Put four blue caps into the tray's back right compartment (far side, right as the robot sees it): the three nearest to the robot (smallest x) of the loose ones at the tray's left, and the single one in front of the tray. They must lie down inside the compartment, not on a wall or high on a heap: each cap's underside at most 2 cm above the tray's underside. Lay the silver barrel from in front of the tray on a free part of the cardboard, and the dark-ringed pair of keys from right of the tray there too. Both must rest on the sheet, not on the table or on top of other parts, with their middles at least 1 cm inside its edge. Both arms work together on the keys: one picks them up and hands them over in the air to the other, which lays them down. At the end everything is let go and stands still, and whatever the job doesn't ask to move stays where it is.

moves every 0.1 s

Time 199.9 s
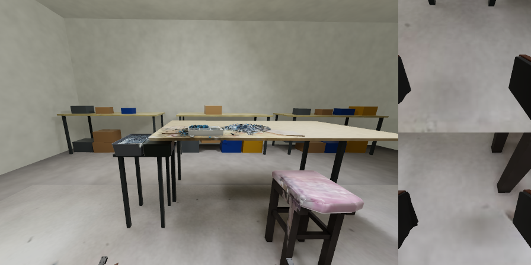C512 R613709388497569573600503501072e620662258 L387709388499568573600499503072e383661257 E500512

R494497503500499501500e500500503 B500500502
R473493509499496505500e499500511 L503503498
R449480518500492508500e499498524 L503503497
R428467524500488511500e500496535 L502502498
R412454525500484513500e500493546 L502502499
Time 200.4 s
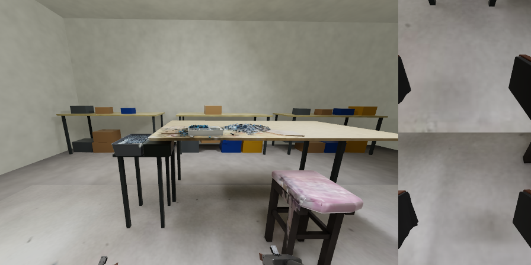C512 R589697397478567571598516515072e620660270 L387709388499568573600499503072e384661257 E500512

R402443521500480512500e500489554 L501501499
R398435510499477510500e500483560
R400430496497474508500e501476564
R408431481496472504500e503469566
R423434469496472499500e504461566
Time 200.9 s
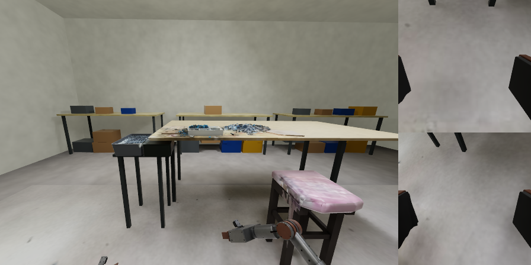C512 R537661395440565547577531556072e621647303 L387709388499568573600498503072e384661257 E500512

R442443459496472495500e506455562
R462454454496474490500e507449558
R482464453495477485500e508444553
R501472456495480483500e509442545
R516478461496483481500e510443537
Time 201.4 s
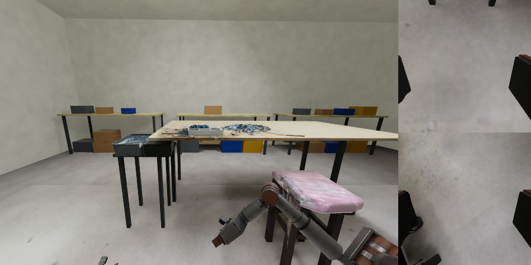C512 R525641369444582512553523582072e626620331 L387709388499568573600498503072e384661257 E500512

R528483468497486480500e510445530
R534485476497490481500e511449522
R535488482498494483500e510455516
R532490487498496486500e509463511
R525492491498497489500e505473507
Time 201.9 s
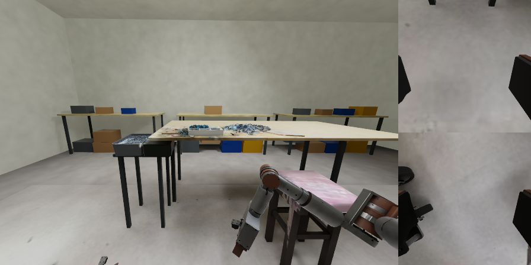C512 R542634358471596501546512588072e631596341 L387709388499568573600498503072e384661257 E500512

R515495495499498493500e502485504
R505499498e501495501
R501502498
R501502498
R500502498
R500502498
R500502499
hold
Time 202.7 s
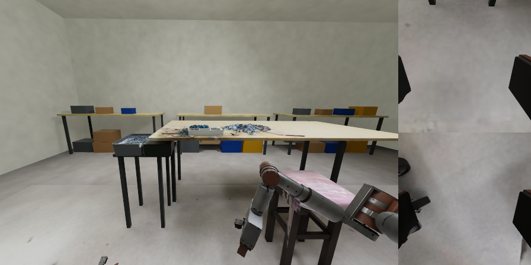C512 R544633357476597501545511588072e631592342 L387709388499568573600498503072e384661257 E500512

hold
hold
R501494500e501494499 L500493500e500493500
R500486500e501487499 L500486500e500486500
R500482500e501483500 L500483500e500483500
R500483500e501482500 L501483500e500483500
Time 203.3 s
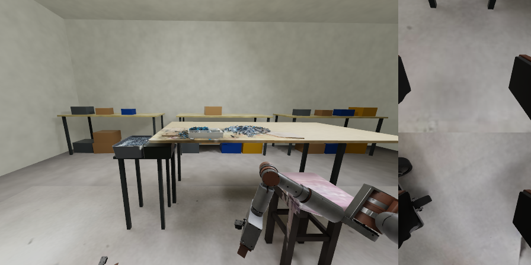C512 R544631355476597501546511588072e630591339 L386707387499568573600498502072e382659256 E500512

R500483500e501483500 L500482500e500482500
R500482500e501483500 L500482500e500482500
R500482500e501482500 L500483500e500482500
R500482500e501483500 L500482500e500482500
R500482500e501483500 L500482500e500482500
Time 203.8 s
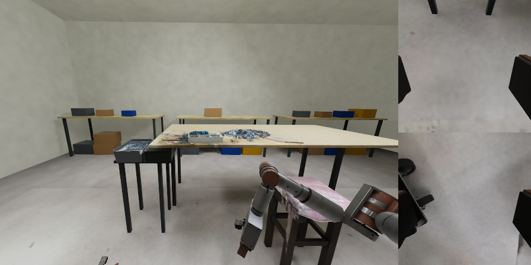C513 R541632354476597501547511588072e628592337 L385708387500568573600498501072e379661256 E500512

R500483500e501483500 L500482500e500483500
R500483500e501483500 L500482500e500483500
R500483500e501483500 L500483500e500482500
R500482500e501483500 L500483500e500482500
R500482500e501483500 L500482500e500482500
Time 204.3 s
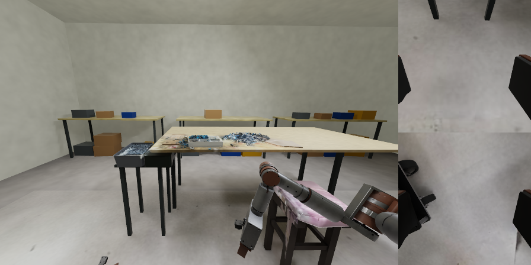C512 R543632354476597500545511589072e630592339 L386707385499568573600498503072e383660253 E500512

R500483500e501483500 L500482500e500482500
R500483500e501483500 L500482500e500482500
R499482500e501482500 L500482500e500483500
R500482500e501483500 L500482500e500483500
R500483500e501483500 L500483500e500482500
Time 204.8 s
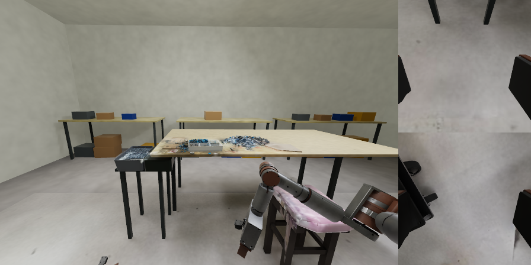C512 R544631354476597500545511588072e630590339 L386706386499568573600498502072e382659255 E500512

R500483500e501483500 L500483500e500482500
R500482500e501483500 L500482500e500482500
R500482500e501483500 L500482500e500483500
R500482500e501483500 L500482500e500483500
R500483500e501483500 L500483500e500482500
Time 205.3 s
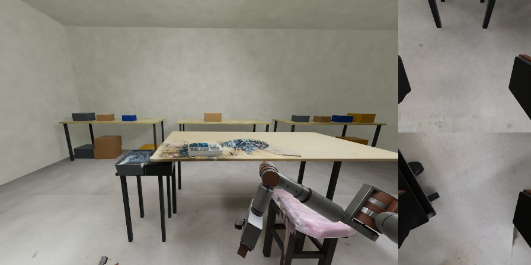C513 R543632352476597501546511588072e629592336 L385708384499568573600498502072e381661253 E500512

R500483500e501483500 L499482500e500482500
R500482500e501483500 L499482500e500482500
R500482500e501483500 L500482500e500482500
R500483500e501483500 L500482500e500482500
R500483500e501483500 L500482500e500483500
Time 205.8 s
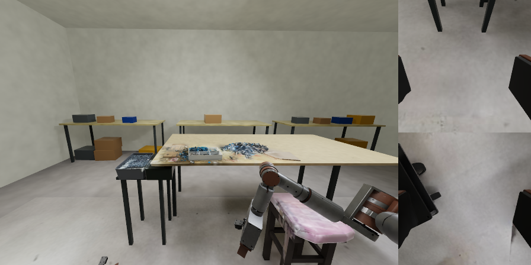C512 R542632351476597500546511588072e629591336 L385707383499568573600498502072e381660252 E500512

R500482500e501483500 L500483501e500483500
R500482500e501483500 L500483501e500482500
R500483500e501483500 L500482500e500482500
R500482500e501483500 L500482500e500482500
R500482500e501482500 L500482500e500482500
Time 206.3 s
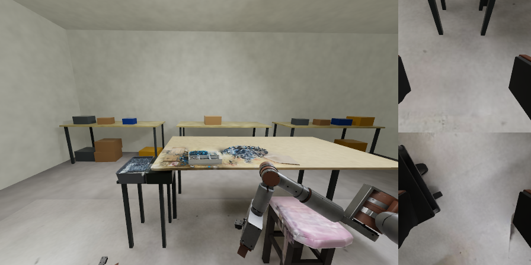C512 R545628355476597500545511588072e631588339 L387704386499568573600499502072e383656255 E500512

R500483500e501482500 L500482500e500482500
R500483500e501483500 L500482500e500483500
R500482500e500483500 L500482500e500483500
R500482500e501483500 L500483500e500482500
R500482500e501483500 L500482500e500482500
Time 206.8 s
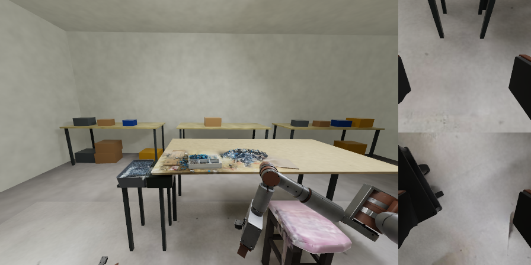C512 R543631353476597501546511588072e630591337 L386707385499568573600499502072e382660254 E500512

R500483500e501483500 L500482500e500482500
R499483500e501483500 L500483500e500482500
R500482500e501483500 L500482500e500483500
R500482500e501483500 L500482500e500483500
R500483500e501483500 L500483500e500482500
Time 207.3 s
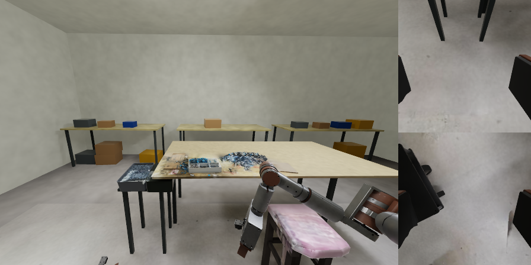C512 R543631352476597501547511588072e629591336 L386707386500568573600498501072e380660255 E500512

R500483500e501483499 L500483500e500482500
R500482500e501483500 L500482500e500482500
R500482500e501482500 L500482500e500483500
R500483500e501482500 L500482500e500483500
R500482501e501483500 L500483500e500482500
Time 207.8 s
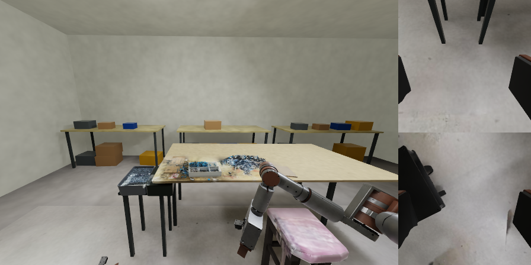C512 R545633353476597500545511589072e631593338 L387709384499568573600499503072e384662253 E500512

R500482500e501483500 L500483500e500482500
R500483500e501483500 L500482501e500482501
R500483500e501483500 L500482500e500482501
R500482500e501483500 L500482500e500482500
R500482500e501483500 L500482500e500483500
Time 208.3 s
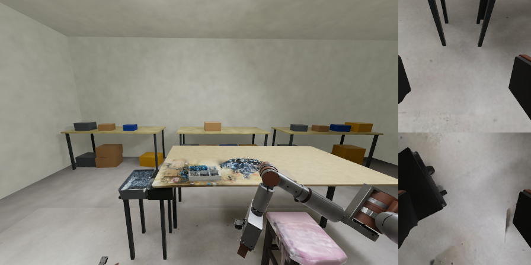C512 R542635348476597501546511588072e629594333 L385710381500568573600499502072e381663249 E500512

R500483500e501483500 L500482500e500483500
R500483500e501483500 L500483500e500482500
R500482500e501483500 L500483500e500482500
R500488500e501489500 L500488500e500488500
R500496500e501496500 L500495500e500495500
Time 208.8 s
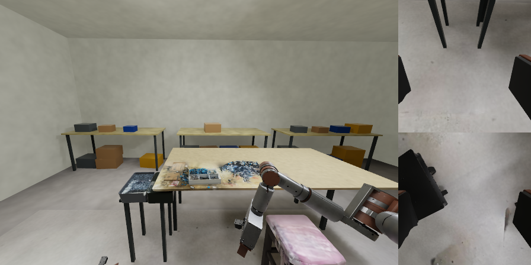C512 R546635354476597501546511588072e633595338 L389711386500568573600499502072e384664255 E500512

Re501499499 Le500498500
Re501500499 Le500498500
Re501500499 Le500499500
Re501499500 Le500498500
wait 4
L504497503500500499500e500499503
L516490510499501496500e499499512
L532481517499502491500e498499522
L547469524499503488500e498497532
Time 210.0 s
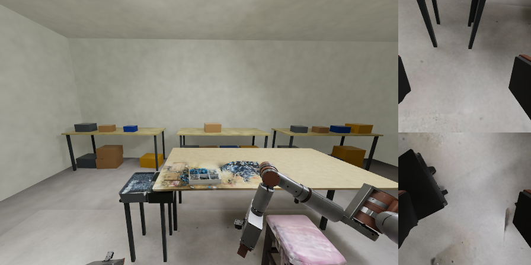C512 R546635354476597501546511588072e633595338 L399706390508570571599489501072e384663262 E500512

L560460525497505486500e498494543
L570450523495508485500e498491551
L578442515493511485500e497486557
L580436505492514487500e497480561
L577435491490517491500e497475562
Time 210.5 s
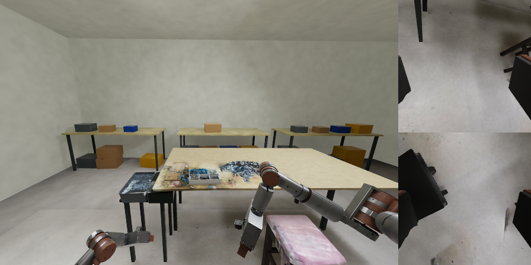C512 R546635354476597501546511588072e633595338 L439678396539573555591462486072e383656290 E500512

L570436477489519496500e497468563
L557439464489520501500e497463561
L540446455489520506500e496458557
L522454451490519511500e496455552
L504461450492518516500e496452547
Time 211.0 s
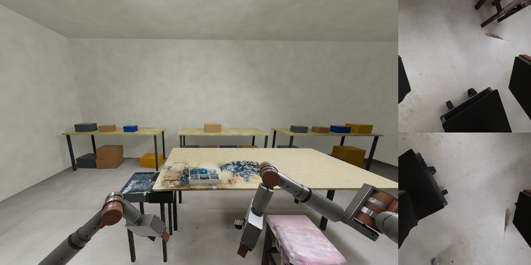C512 R546635354476597501546511588072e633595338 L462650372545587520586464462072e381635320 E500512

L488467454494516519500e496452540
L477472460496513520500e496454534
L470476468498511520500e495457527
L468479476499509518500e495462521
L470482483500506516500e496468516
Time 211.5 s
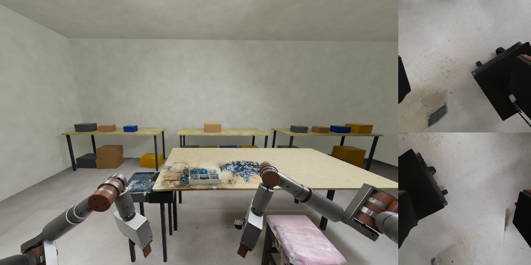C512 R546635354476597501546511588072e633595338 L448638352513599506584493446072e379613336 E500512

L476487489500504512500e498476511
L486491495500502506500e498487505
L496496499e500495502
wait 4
B505499500
B510498500
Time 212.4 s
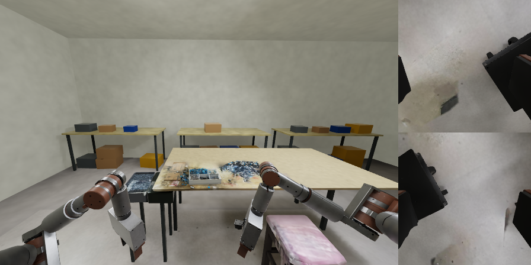C512 R546635354476597501546511588072e633595338 L443635350505600506582500443072e378608338 E500512

B515497500
B518496500
B519495500
B519495500
B519495500
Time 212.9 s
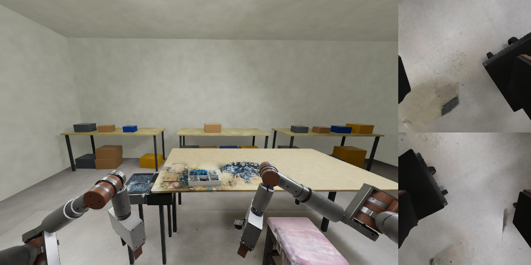C512 R543633355476597500544511589072e630593341 L440633349504600506583500445072e376605336 E500512

B519495500
B519495500
B519495500
B519495500
B519495500
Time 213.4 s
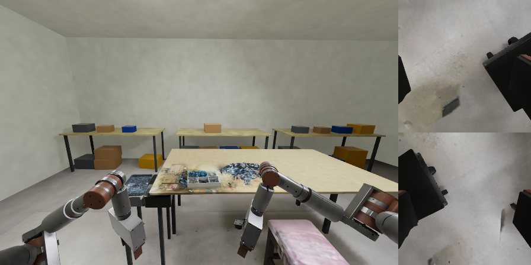C513 R543634354476597500544511589072e630593340 L440633349504600506583500445072e376606336 E500512

B519495500
B519495500
B519495500
B519495500
B519495500
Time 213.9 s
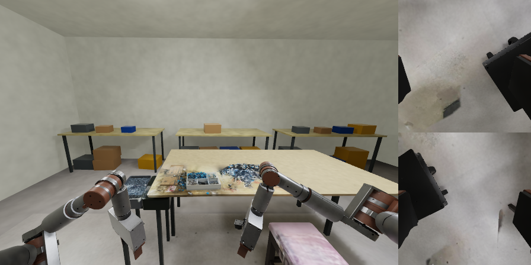C512 R544633352476597500545511589072e631593338 L441633348505600506583500444072e376605335 E500512

B519495500
B519496500
B519496500
B519496500
B518495500
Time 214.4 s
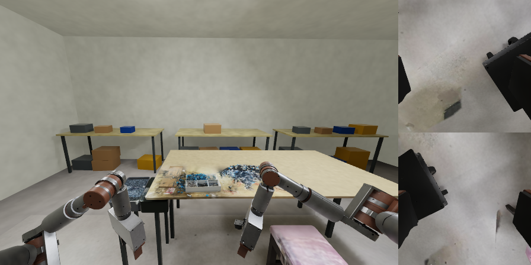C511 R544629354476597500545511589072e631588340 L441628350505600506583500444072e376601337 E500512

B519495500
B519495500
B519495500
B519495500
B519495500
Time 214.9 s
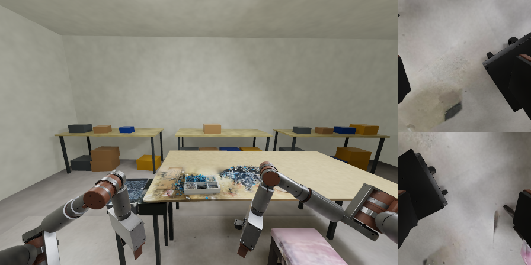C512 R543632353476597500545511588072e630592338 L440631349505600506583500444072e376604337 E500512

B519495500
B519495500
B519495500
B519495500
B519495500
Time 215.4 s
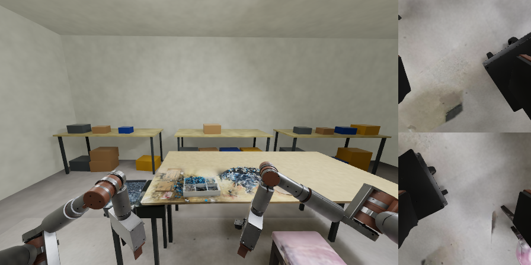C512 R542635354476597500545511589072e628594338 L439634349505600506583500444072e374607337 E500512

B519495500
B519495500
B519495500
B519495500
B519495500
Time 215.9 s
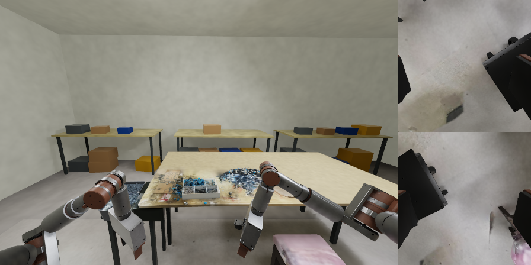C512 R545636354476597501546511588072e632595338 L442635350505600506582500443072e378608338 E500512

B519495500
B519495500
B519495500
B519495500
B519495500
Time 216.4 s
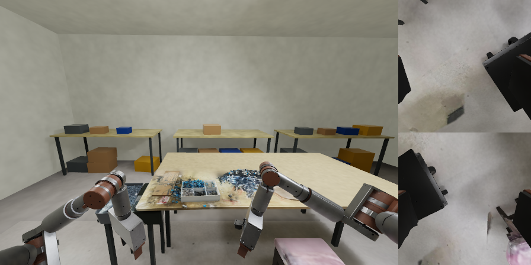C512 R542633351476597501546511588072e628592335 L439632348505600506582500443072e374605336 E500512

B519495500
B519495500
B519496500
B519496500
B518496500
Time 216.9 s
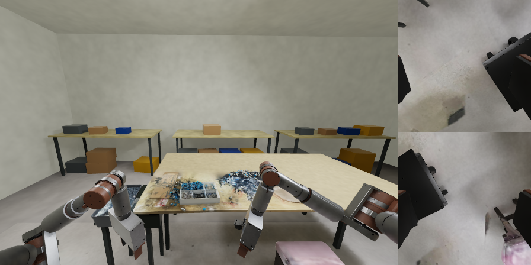C512 R544636354476597500545511589072e631595338 L441635350505600506583500444072e376608338 E500512

B518495500
B519495500
B519495500
B519495500
B519495500
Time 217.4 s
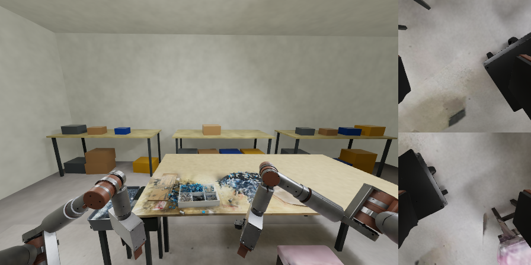C512 R542636354476597500545511588072e629595338 L439635350505600506583500444072e375608338 E500512

B519495500
B519495500
B519495500
B519495500
B519495500
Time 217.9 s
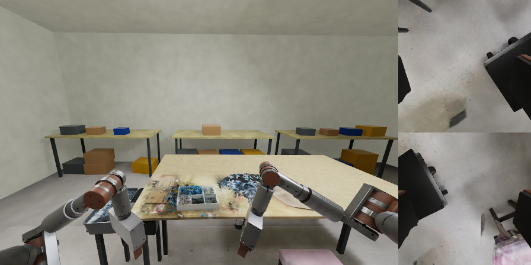C512 R544630352476597501546511588072e631589336 L441629348505600506582500443072e376602337 E500512

B519495500
B519495500
B519495500
B519495500
B519495500
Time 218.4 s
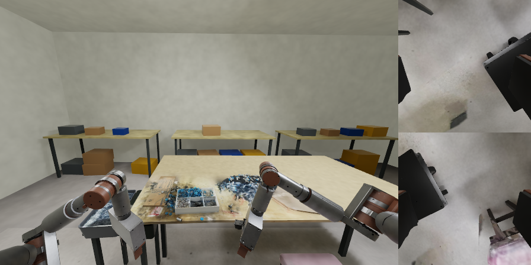C512 R543631354476597500544511589072e630591340 L440630349505600506583500444072e375603336 E500512

B519495500
B519495500
B519495500
B519495500
B519495500
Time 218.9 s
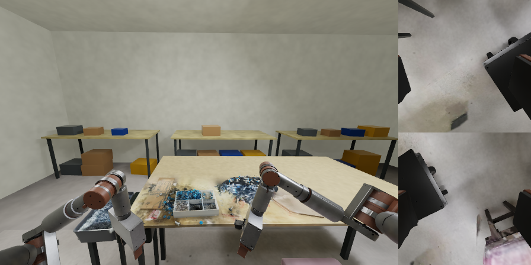C512 R543633355476597500544511589072e630592340 L440632350505600506583500444072e376605337 E500512

B519495500
B519495500
B519495500
B519496500
B519496500
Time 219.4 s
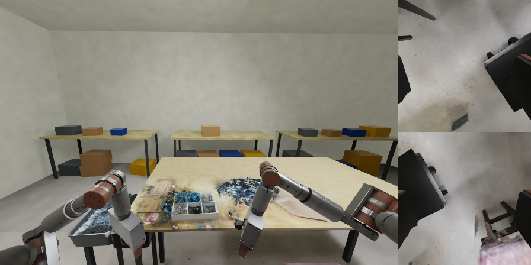C512 R543633353476597500545511589072e630592339 L440632349505600506583500444072e376605336 E500512

B519495500
B519495500
B519495500
B519495500
B519495500
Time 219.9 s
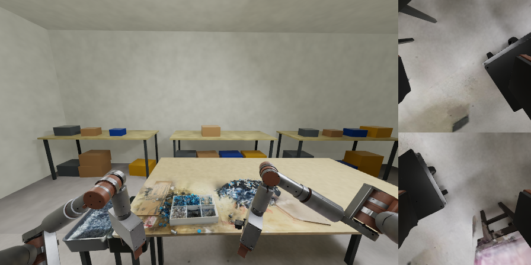C512 R543633353476597500545511589072e630592338 L440632349505600506583500444072e376605336 E500512

B519495500
B519495500
B519495500
B519495500
B519495500
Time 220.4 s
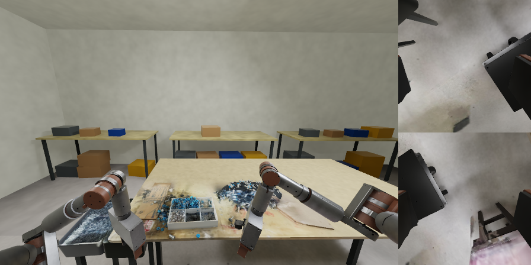C512 R543628353476597500545511589072e629588339 L440628349505600506583500444072e375600337 E500512

B518495500
B519495500
B519495500
B519495500
B519495500
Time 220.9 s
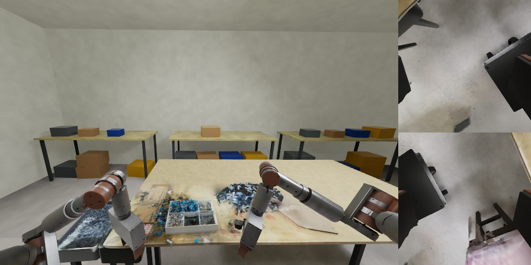C512 R543633350476597500544511589072e630592335 L440632345505600506583500444072e375605332 E500512

B519496500
B519496500
B519496500
B519495500
B519495500
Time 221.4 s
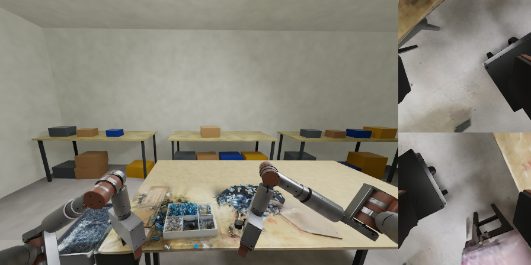C512 R539630356476597500545511589072e626589341 L436629352505600506583500444072e372602340 E500512

B519495500
B519495500
B519495500
B519495500
B519495500
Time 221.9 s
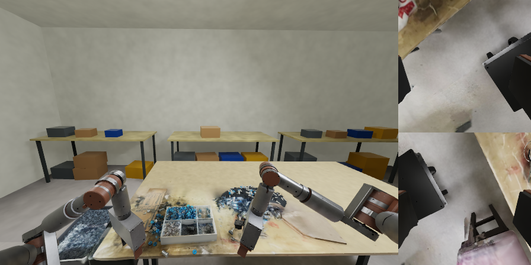C512 R544631355476597500543511589072e631590341 L441630348504600506584500445072e376603335 E500512

B519495500
B519495500
B519495500
B519495500
B519495500
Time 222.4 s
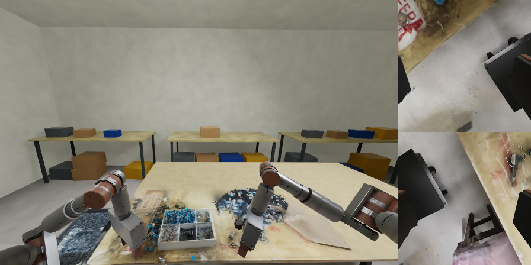C513 R542633351476597501546511588072e629593336 L439632348505600506582500443072e375605336 E500512

B519495500
B519495500
B518495500
B518495500
B518495500
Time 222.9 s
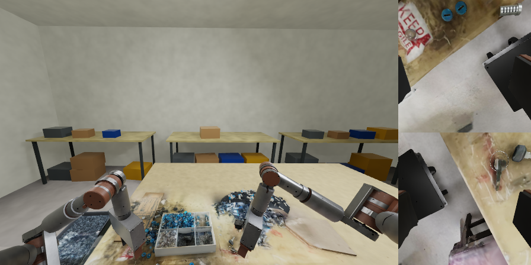C512 R542632354476597500545511588072e628592339 L439632350505600506583500444072e374604338 E500512

B519495500
B519495500
B519495500
B519495500
B519495500
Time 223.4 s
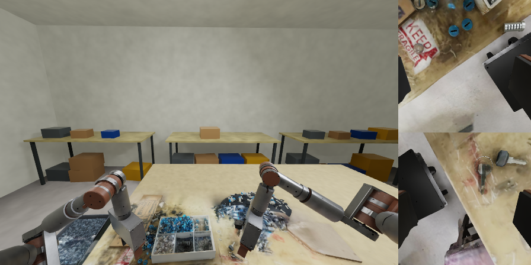C512 R543631354476597500545511589072e630590339 L440630350505600506583500444072e376603338 E500512

B519496500
B519496500
B519495500
B519495500
B519495500
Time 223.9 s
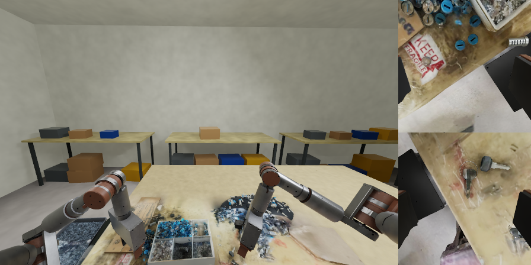C512 R540630352476597500545511589072e627589337 L437629348505600506583500444072e372602336 E500512

B519495500
B519495500
B519495500
B514496500
B509497500
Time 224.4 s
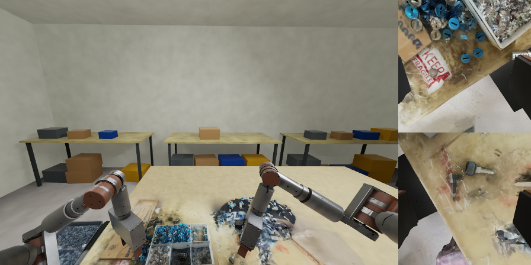C512 R542633353476597501546511588072e628592337 L439632349505600506582500443072e374605337 E500512

B505498500
hold
hold
hold
hold
L499501499500506501491
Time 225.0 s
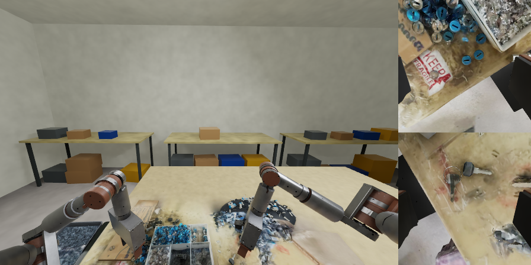C512 R542633353476597501546511588072e628592337 L439632349504600506581500442069e374605337 E500512

L498503497499512502491
L496506495499521503474e490489502
L495509494498529504476e489489502
L494510495498530505483
L496510494498531504488
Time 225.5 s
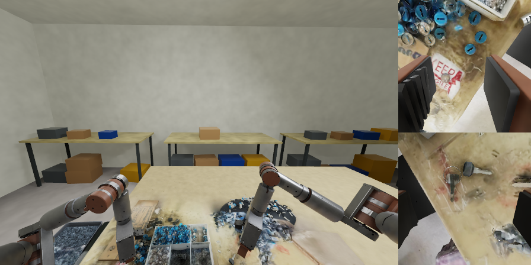C512 R542633353476597501546511588072e628592337 L437636346500600502544502410033e371602337 E500512

L496510495498531504500
L496510496498531504500
L496518495498520503500
L496526495499508502500e500524490
L498530497500504501500e501530486
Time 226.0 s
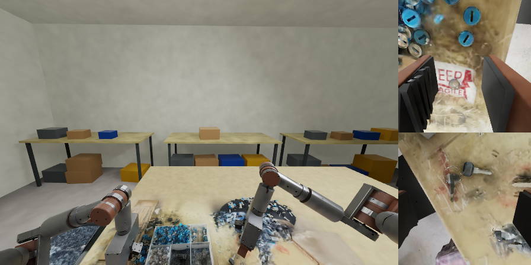C512 R542633353476597501546511588072e628592337 L434646344494600501507502400031e370607335 E500512

L501531498
L500522499
L499513499e503517491
L499506499e504514493
L501502498
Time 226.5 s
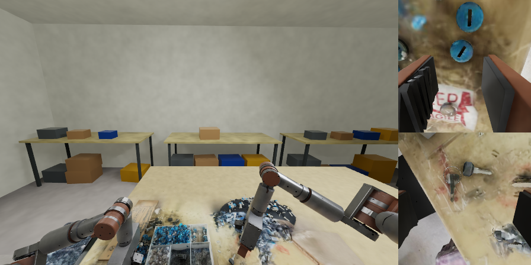C512 R542633353476597501546511588072e628592337 L435655344494600501506501400031e371616331 E500512

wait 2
L500500500
L501501500
L501502500
L501502500e504508496
L501502499e505509495
L502502498
